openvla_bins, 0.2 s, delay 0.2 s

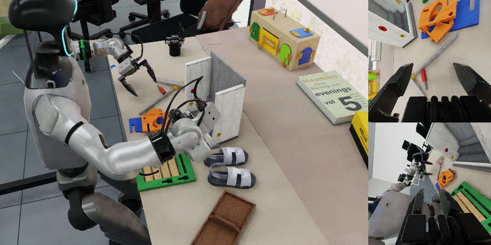R -21 -16 886, -29 -44 85, 52 67 53, 28. L -136 -123 1197, 58 80 13, -81 55 20, 80. Camera 767, 0 -75 -67

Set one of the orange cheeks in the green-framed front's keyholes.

128 128 128 127 128 128 89 132 134 121 144 144 146 255
